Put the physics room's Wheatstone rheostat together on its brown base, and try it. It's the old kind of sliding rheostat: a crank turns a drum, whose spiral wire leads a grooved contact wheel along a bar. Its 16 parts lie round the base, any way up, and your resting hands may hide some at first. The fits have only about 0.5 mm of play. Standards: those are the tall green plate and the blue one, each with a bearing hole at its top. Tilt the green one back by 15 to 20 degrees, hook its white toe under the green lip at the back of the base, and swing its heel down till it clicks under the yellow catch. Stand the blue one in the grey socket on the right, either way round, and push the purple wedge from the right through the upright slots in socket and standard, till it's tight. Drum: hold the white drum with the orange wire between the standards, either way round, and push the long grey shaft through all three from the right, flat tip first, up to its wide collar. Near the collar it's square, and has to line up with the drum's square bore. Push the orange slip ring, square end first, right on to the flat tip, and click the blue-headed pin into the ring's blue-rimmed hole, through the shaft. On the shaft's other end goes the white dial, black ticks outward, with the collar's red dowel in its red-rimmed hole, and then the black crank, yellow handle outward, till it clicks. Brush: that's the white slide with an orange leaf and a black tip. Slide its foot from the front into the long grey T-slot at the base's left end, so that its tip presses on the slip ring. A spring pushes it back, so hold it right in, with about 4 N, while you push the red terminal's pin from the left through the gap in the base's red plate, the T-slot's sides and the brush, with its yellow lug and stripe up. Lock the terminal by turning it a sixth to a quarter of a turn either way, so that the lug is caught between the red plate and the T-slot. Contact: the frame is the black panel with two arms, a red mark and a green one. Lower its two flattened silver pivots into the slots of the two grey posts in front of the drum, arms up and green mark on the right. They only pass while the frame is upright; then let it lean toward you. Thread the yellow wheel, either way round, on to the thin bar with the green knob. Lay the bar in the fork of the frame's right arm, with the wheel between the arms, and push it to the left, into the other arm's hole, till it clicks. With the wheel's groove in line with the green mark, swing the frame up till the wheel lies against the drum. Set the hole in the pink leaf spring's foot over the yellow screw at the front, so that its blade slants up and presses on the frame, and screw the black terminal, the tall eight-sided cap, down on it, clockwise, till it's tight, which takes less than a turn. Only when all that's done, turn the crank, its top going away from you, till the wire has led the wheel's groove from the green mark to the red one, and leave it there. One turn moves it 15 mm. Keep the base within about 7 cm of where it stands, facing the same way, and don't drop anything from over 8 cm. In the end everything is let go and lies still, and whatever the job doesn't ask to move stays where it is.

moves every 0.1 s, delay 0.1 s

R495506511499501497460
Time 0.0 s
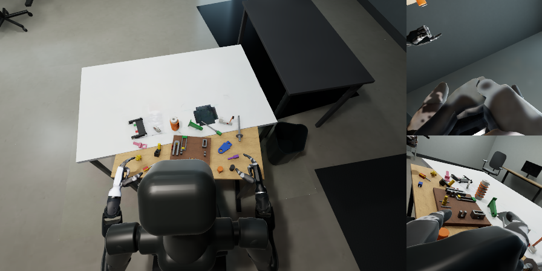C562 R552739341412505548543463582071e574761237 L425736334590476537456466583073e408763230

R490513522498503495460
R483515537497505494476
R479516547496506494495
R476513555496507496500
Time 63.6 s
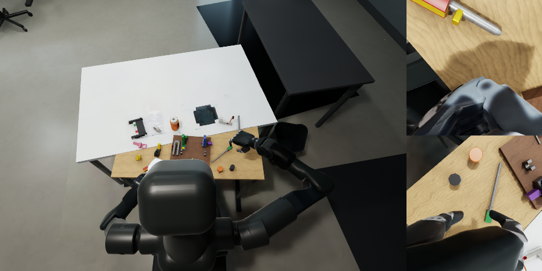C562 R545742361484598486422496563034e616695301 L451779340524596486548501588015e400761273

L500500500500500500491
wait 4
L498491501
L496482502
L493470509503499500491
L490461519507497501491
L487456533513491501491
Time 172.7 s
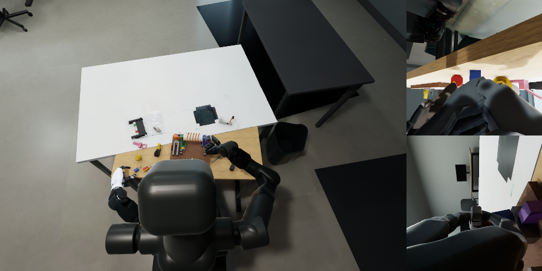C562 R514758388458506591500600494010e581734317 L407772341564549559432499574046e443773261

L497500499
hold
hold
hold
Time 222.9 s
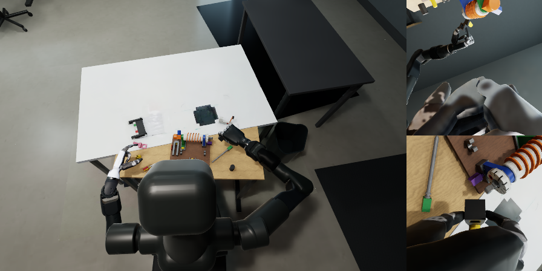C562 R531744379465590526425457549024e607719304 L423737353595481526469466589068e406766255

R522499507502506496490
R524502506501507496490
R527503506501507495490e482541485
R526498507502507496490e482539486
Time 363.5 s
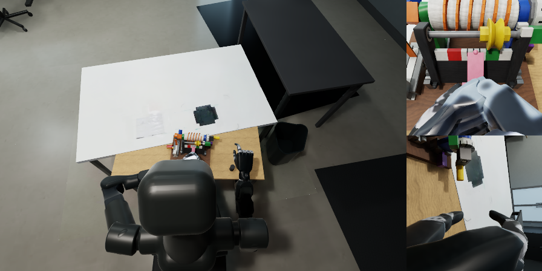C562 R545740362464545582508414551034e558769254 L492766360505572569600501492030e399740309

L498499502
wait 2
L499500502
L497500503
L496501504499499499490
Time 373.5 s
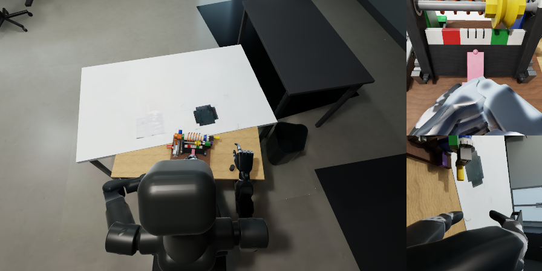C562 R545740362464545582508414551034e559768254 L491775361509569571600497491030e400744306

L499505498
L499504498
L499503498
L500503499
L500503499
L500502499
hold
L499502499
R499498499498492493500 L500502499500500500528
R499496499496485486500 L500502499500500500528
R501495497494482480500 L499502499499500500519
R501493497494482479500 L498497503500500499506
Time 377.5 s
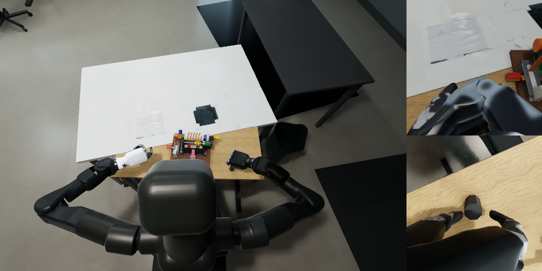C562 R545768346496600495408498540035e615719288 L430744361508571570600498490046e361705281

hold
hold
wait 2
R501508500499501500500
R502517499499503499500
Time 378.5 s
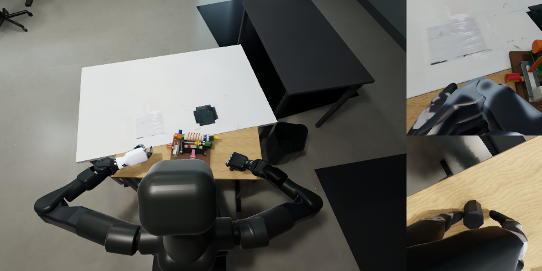C562 R545776344496600493409499541035e615720288 L430744361508571570599498490046e361705282

R502497504
R501499502
hold
hold
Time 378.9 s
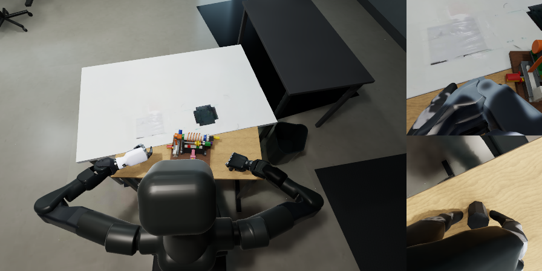C562 R545775345496600494409499542035e615719289 L430744361508571570599498490046e361705282

R500500500500500500463
R500500500500500500463
R500500500500500500480
R500500500500500500480
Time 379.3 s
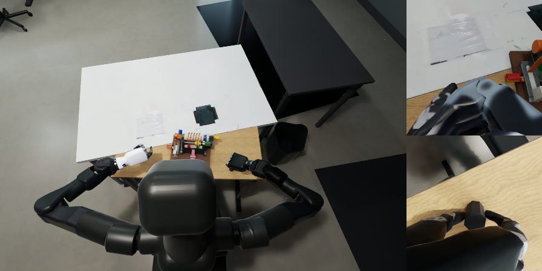C562 R546775345496600494409499542025e615719289 L430744361508571570599498490046e361705282

R500500500500500500480
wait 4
R500491500
R500483500
R497471501501499500490
R493464501502498500490e506473510
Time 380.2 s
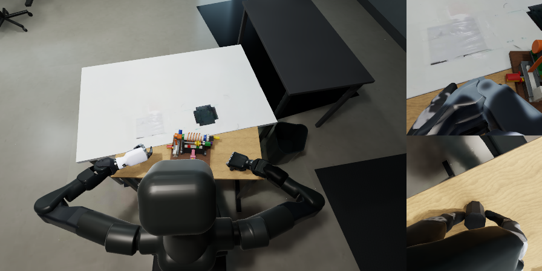C562 R545770344496600494409499542025e615716291 L430744361508571570599498490046e361705282

R471470503502492500490e494484527
R452479506501487498490
R436483516500483499490
R429481525501481501490
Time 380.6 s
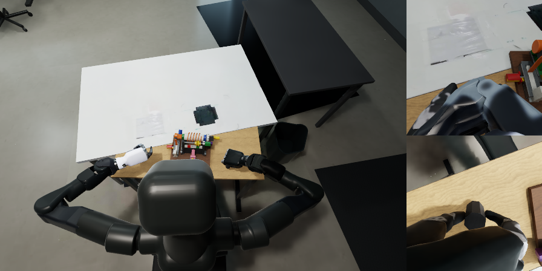C562 R533762345500600493405502530025e610713302 L430744361508571570599498490046e361705282

R428480528503479502490
R427480525504477502490e448486562
R432482518504478502490e450479554
R439482515505479501490
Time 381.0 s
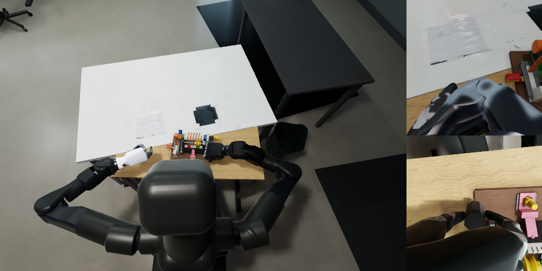C562 R509758353500600494400501504025e593711321 L430744361508571570599498490046e361705282

R447486510504482500490
R453492506503484499490
R467499504503488498490e464459527
R479504504503491498490e472473518
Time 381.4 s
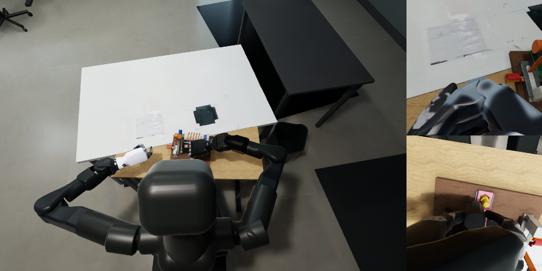C562 R495757355500600497401499486025e580702333 L430744361508571570599498490046e361705282

R490509503502496498490
R496512502
R498509499
R499505498e496495502
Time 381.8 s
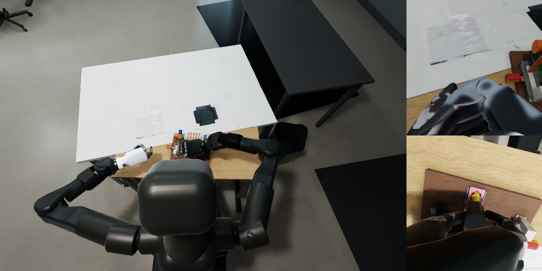C562 R491759356502600499402502480025e574696337 L430744361508571570599498490046e361705282

R499502498e497493502
hold
R498498501
R498499500
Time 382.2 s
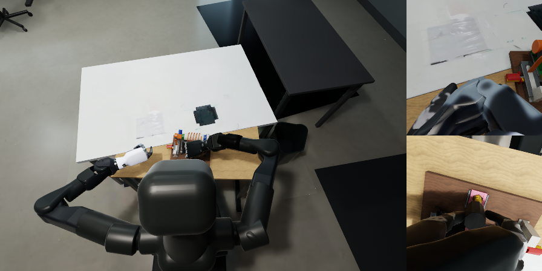C562 R492761355503600499402503480025e574696337 L430744361508571570599498490046e361705282

R498500499
hold
hold
hold
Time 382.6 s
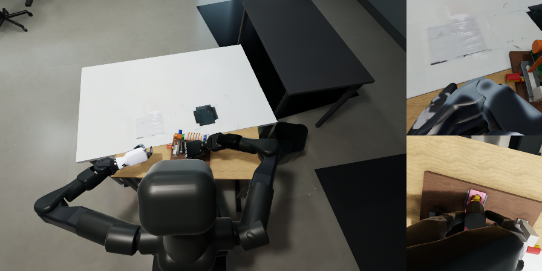C562 R491761355502600499402502480025e573696337 L430744361508571570599498490046e361705282

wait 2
R500500501497501500490
R500501501494503500490
R500502502493503500490
R501503501494503500490e491487504
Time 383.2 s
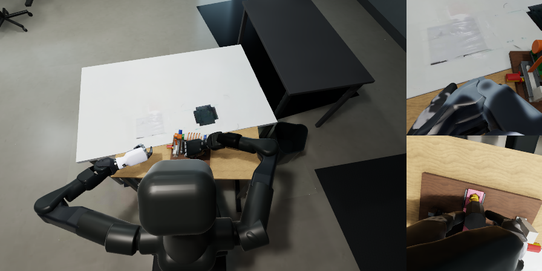C562 R490760356501600493401500484025e573695338 L430744361508571570599498490047e361705282

R501504501497501499490
R501503502
R500504501
R501506500e494492503
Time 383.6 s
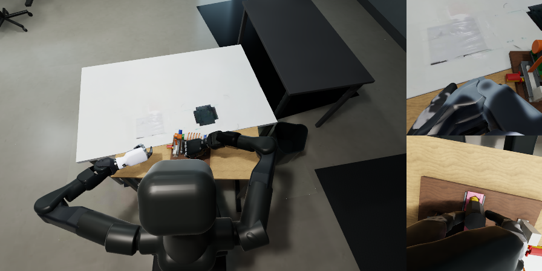C562 R490761356501599489401500486025e570692339 L430744361508571570599498490047e361705282

R501508499e493491503
R502507501
R500506501
R500507500
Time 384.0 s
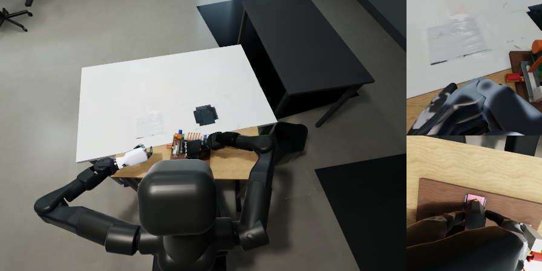C562 R491764355501599488401499485025e568691339 L430744361508571570599498490047e361705282

R501509500e493495503
R501509500e491493503
R502508500
R500505500
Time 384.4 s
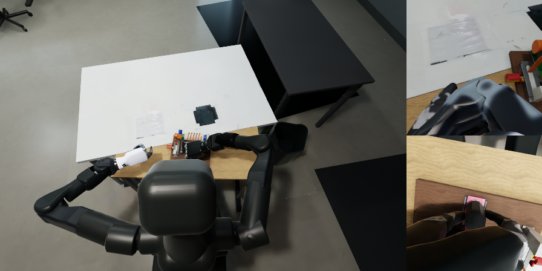C562 R491767355501599488401499485025e567690340 L430744361508571570599498490047e361705282

R500506501
R500500500
R500500500
hold
R501502501
R502503500
R503504499
R503504500500500503490
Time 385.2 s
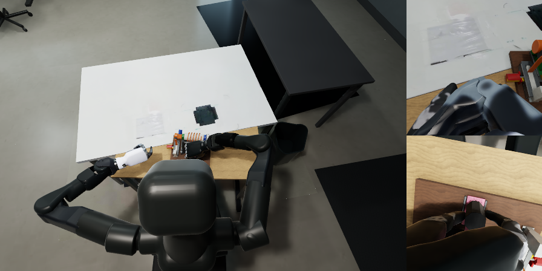C562 R491767355501599488401499485025e566690340 L430744361508571570599498490047e361705282

R504504500500500505490e502499499
R503504500497501501490e493494502
R502503501495500495490
R500503500499499492490
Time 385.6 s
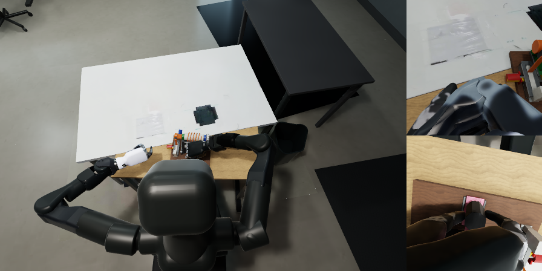C562 R491767355498599485401496486025e565688340 L430744361508571570599498490047e361705282

R500503500504499492490
R501503499506499497490e494489501
R501502498507499502490e501493500
R503500499502499502490
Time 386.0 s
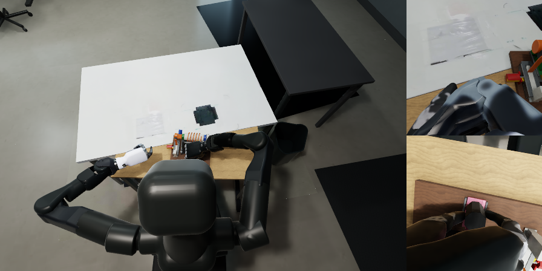C562 R491768355502600491401501485025e563686341 L430744361508571570599498490047e361705282

R503500500496500501490
R502500501496500500490
R502501501
R502501501
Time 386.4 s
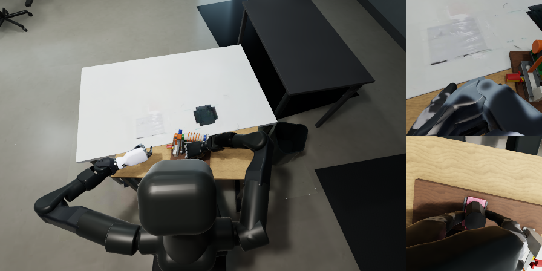C562 R491768355501599489401499485025e562685341 L430744361508571570599498490047e361705282

R502501501
R502501501
hold
hold
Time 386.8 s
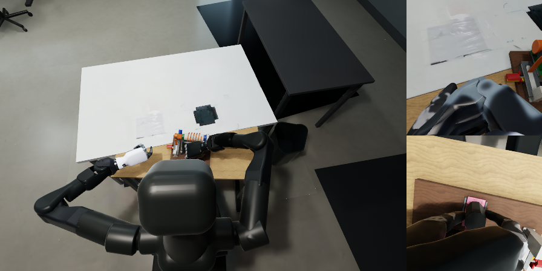C562 R491768355501599489401499484025e563685341 L430744361508571570599498490047e361705282

R501501500500506500490
R500502500500512500490
R500502498500517500490
R501503498500518500490
R501503498500518500490
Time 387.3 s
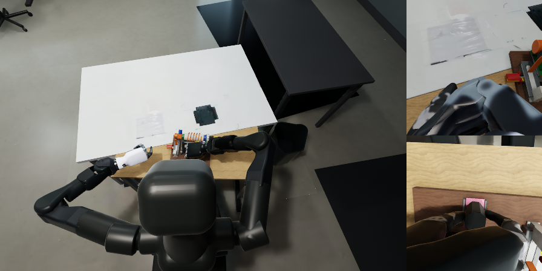C562 R490768355499599489400499504025e565686340 L430744361508571570599498490047e361705282

R501503498500519500490
R502503498500519500490
R502502498499518500490
R501502498499510500490
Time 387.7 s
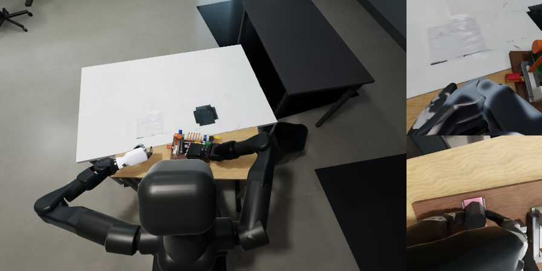C562 R490768355495599489405499530025e567687340 L430744361508571570599498490047e361705282

R500502498
hold
hold
hold
hold
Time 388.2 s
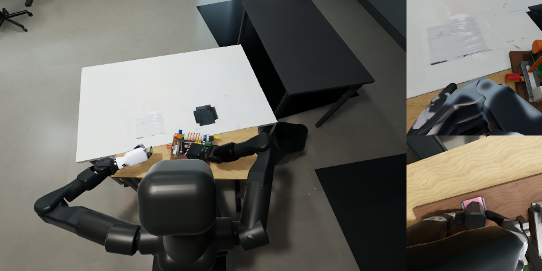C562 R490768356495599489405499532025e567689340 L430744361508571570599498490047e361705282

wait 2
R501502500500500500527
R501502501500500500527
R503501501506487497518
R503499500511473495505
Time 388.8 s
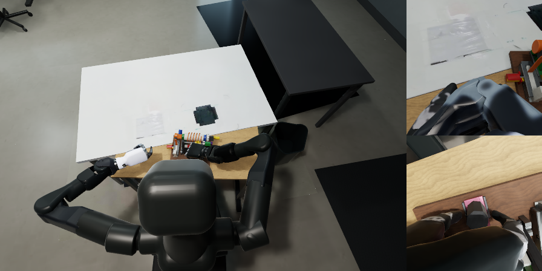C562 R491770356498600492404500528041e567688340 L430744361508571570599498490047e361705282

R501497501514467497500
R498494505516467500500
R498496504515467501500e500498500
R499497502515467502500e499501500
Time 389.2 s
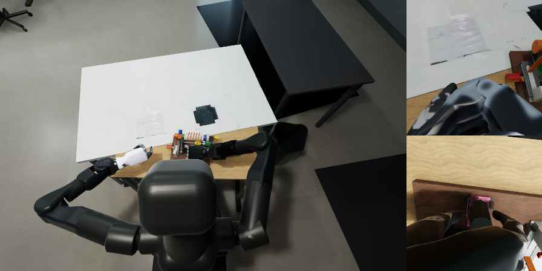C562 R492770356499599510401501487041e566686340 L430744361508571570599498490047e361705282

R499498503513468505500
R499499502512468506500
R500501502512468507500
R499501500511468509500
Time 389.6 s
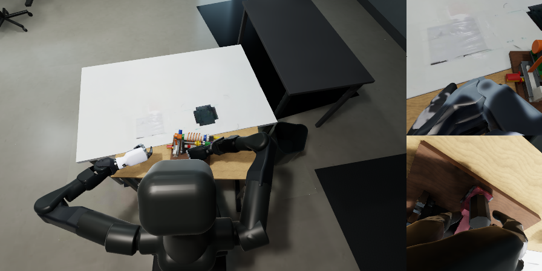C562 R492769357479594528421501438041e564687341 L430744361508571570599498490047e361705282

R499502500508472508500
R499502501506476508500
R496501500504483506500
R495502498503488504500
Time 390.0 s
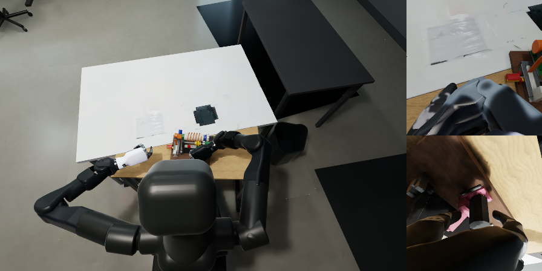C562 R493769358460588527446501416041e561692341 L430744361508571570599498490047e361705282

R495501496501493502500
R497500497500497501500
R498499498
R499498498
